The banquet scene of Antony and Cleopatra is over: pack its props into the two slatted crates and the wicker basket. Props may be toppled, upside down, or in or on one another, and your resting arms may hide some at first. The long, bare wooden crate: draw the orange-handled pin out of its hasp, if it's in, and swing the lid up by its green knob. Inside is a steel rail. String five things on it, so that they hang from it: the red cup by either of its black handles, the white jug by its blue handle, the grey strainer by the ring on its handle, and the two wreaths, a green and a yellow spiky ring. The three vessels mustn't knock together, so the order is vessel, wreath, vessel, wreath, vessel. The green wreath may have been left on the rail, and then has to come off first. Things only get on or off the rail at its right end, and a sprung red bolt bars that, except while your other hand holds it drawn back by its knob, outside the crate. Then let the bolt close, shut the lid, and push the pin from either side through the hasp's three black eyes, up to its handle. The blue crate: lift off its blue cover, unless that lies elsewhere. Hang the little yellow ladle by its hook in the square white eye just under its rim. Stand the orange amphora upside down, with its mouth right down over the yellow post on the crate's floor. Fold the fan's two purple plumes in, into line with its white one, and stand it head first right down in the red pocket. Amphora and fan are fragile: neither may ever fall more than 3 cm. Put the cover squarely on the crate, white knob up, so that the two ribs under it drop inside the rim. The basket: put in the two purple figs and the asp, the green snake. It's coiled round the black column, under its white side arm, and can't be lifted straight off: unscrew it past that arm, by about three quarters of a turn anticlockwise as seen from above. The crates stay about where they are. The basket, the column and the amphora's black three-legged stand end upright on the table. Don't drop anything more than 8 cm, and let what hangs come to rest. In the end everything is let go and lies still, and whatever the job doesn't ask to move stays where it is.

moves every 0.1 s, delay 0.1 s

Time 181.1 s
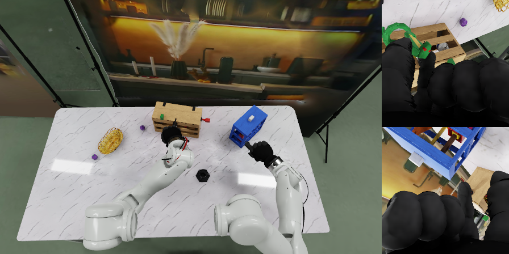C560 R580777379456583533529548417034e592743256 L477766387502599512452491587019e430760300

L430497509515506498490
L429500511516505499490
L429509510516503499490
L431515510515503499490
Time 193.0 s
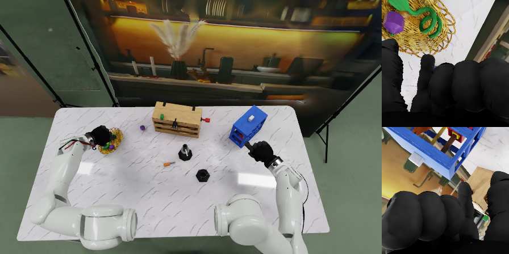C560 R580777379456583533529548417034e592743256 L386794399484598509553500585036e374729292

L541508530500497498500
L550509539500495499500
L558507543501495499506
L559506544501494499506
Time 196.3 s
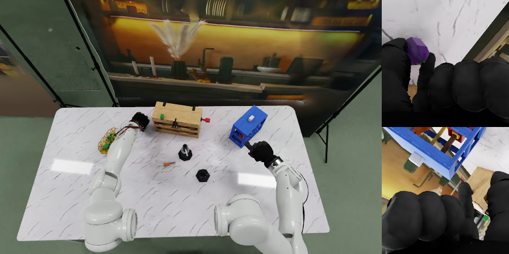C560 R580777379456583533529548417034e592743256 L428812433483599504518499598025e410746318

L498487500
L499496500
L498501498
L498501499
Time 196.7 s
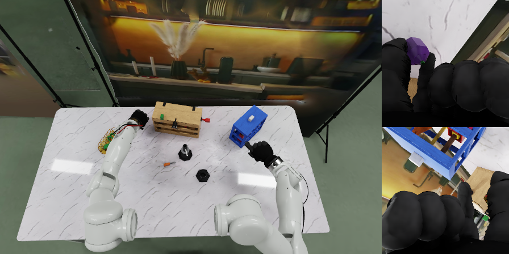C560 R580777379456583533529548417034e592743256 L428808433483599505518498598025e409746317

L498501499
L498501499
hold
hold
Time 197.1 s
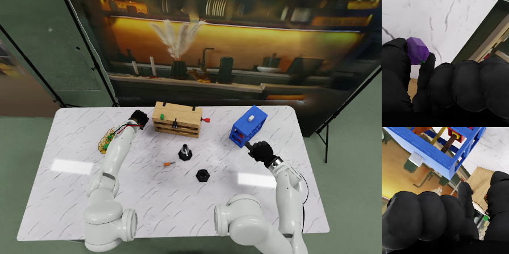C560 R580777379456583533529548417034e592743256 L427809433483598505518498598025e407746317

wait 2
R483501500498500498500 L490495493500502500490
R466501500495499495500 L480491486501504500490
R443501499492498493500 L463485476502506501490
R432501499491498491500 L456481468502508501490
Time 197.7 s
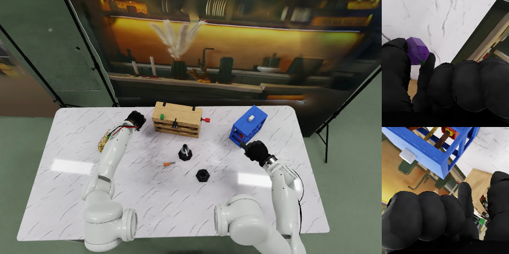C560 R572778379461588528531541414034e590744256 L422806429484599506522498598025e402745313

R425498499491497491500 L450480465501513501490
R425497500491497490500 L450481464499517501490
R424493498494498487500 L446488464498516502490
R424489496496500483500e469528528 L445494465498516502490
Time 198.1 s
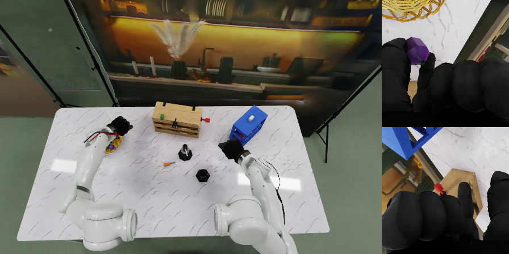C560 R543780378481597513537519409034e582751262 L402797413486598510544497590025e384738301

R425484492500502480500e462529531 L460514474498511502490
R425481490503503477500 L474528485498505502490
R423495489502502481496 L493526493
R420509491502500485500 L498517498
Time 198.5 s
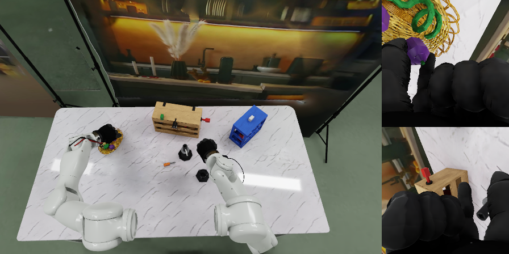C560 R521777375512598513534509406034e570760271 L390803406485598510554500584025e379733298

R427527493500499490500 L502507501
R430535495499498494500 L501503501
R438540497498500494500 L502500502501500500519
R438541497498500494500 L502500501501500500519
